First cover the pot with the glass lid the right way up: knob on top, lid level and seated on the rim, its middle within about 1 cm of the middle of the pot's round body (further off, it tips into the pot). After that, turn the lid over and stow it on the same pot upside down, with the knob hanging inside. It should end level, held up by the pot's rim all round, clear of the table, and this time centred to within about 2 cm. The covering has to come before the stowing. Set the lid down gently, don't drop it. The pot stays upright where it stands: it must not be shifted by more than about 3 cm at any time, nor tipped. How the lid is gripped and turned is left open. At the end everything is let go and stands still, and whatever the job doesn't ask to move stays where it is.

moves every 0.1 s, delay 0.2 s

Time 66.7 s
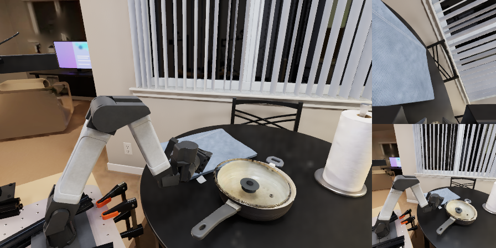C524 R521617423533516593541409501024

R496517502499498506500
R497511501500499504500
R499504501
hold
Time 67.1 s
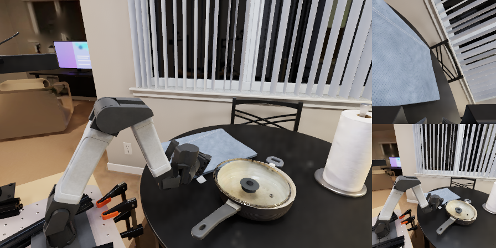C524 R520621423530518594546411502024

hold
hold
hold
hold
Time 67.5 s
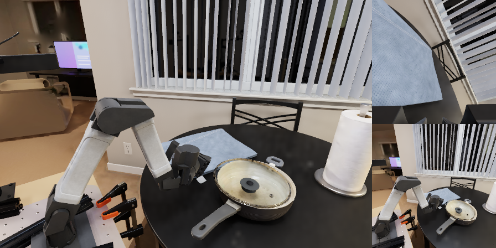C524 R520621423530518594547412502024

hold
hold
hold
R500502497499498500477
R501503494500497500477
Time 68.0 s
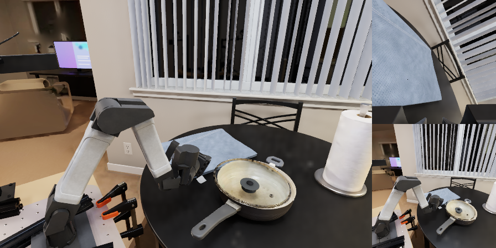C524 R520621423530518594546411502024

R502505490500495500492
R502507487499493500500
R502507487499492499500
R502505488499491498500
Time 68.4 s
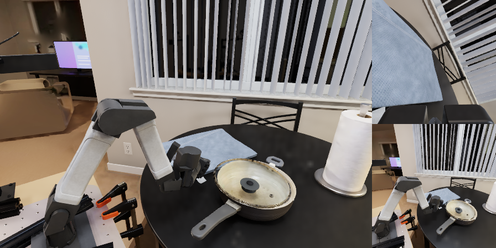C524 R521622421527518595548412503000

R504506492500493498500
R505506496500495498500
R505506498500497498500
R503503499
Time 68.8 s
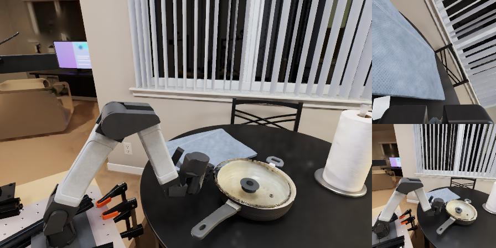C524 R523625418521517596548412505000

R505503497
R507502497
R509504496
R509505496
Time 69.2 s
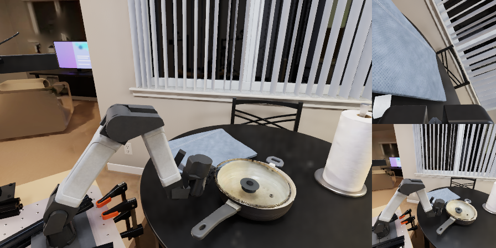C524 R524626418520517597547412506000

R508504495
R506503494
R505502493
R505502493
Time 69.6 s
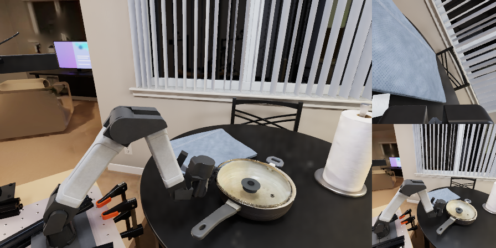C524 R525626419518516597546412506000

R505502493
R505502493
R505502494
R504501496
R503501498
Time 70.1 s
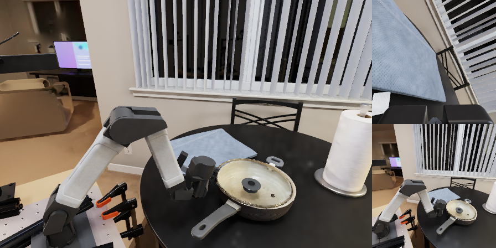C524 R526627418518517597546411506000

R502501499
R502501499
R502501499
R502501499
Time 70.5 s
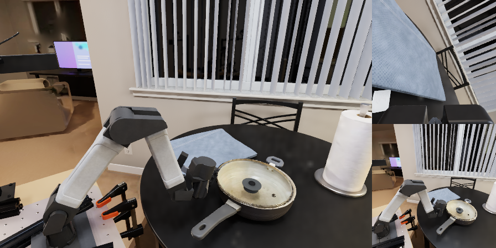C524 R526627417519517597546411507000

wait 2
R492498501499501501540
R482496503499501501540
R467485504500500501540
R454470505501498500540
R453446506502496497526
R455434504503496496514
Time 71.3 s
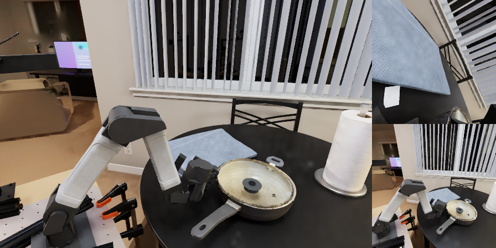C524 R520629415523521595550414507061

R456435500503496497500
R454441498502496498500
R463462502502496500500
R474479505502496499500
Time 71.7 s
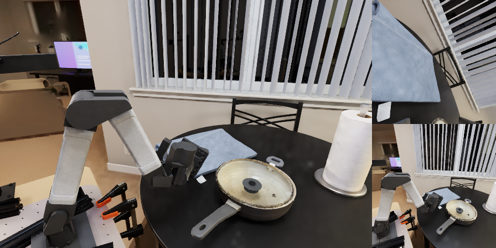C524 R511609413523520595547412507074

R481495505501496502500
R481501505501496503500
R481499505501496502500
R482499505501496502500
